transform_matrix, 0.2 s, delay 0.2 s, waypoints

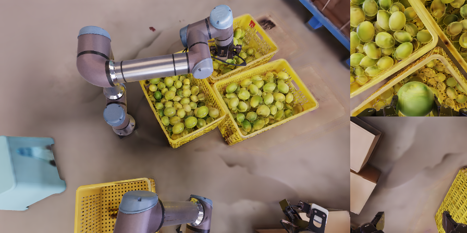R 376 -440 429, 48 2 -87, 0 100 2, 88. L 632 237 410, 37 -5 -93, -65 70 -30, 52. Camera 89 -85 1158, 19 27 -95, 82 -57 0
right matrix: -0.875 0.002 0.484 0.376 0.013 1.000 0.020 -0.440 -0.484 0.024 -0.875 0.429; gripper: 0.088
left matrix: -0.665 -0.646 0.374 0.632 -0.710 0.702 -0.050 0.237 -0.230 -0.299 -0.926 0.410; gripper: 0.052

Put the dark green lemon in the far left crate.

left matrix: -0.796 -0.505 0.333 0.766 -0.562 0.821 -0.101 0.254 -0.222 -0.268 -0.938 0.328; gripper: 0.011
